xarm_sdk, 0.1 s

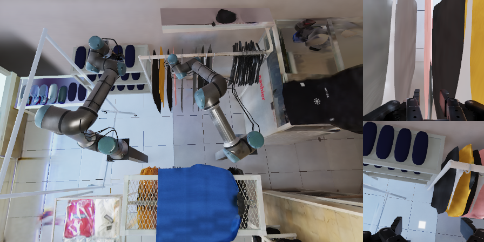R -584 -440 260, -20 6 -98, -14 99 9, 88. L -746 -45 -85, -36 0 -93, 1 -100 -1, 34. Camera 200 -12 1492, -26 1 -96, 4 100 0
right.set_servo_cartesian([-583.5, -440.3, 260.4, 174.7, -10.9, -171.2])
right.set_gripper_position(850)
left.set_servo_cartesian([-746.2, -44.6, -85.3, -179.6, 21.3, 0.7])
left.set_gripper_position(327)

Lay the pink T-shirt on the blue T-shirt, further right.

right.set_servo_cartesian([-583.4, -440.4, 260.5, 174.7, -10.9, -171.2])
left.set_servo_cartesian([-747.6, -43.8, -90.0, -179.6, 20.5, 0.7])
left.set_gripper_position(325)
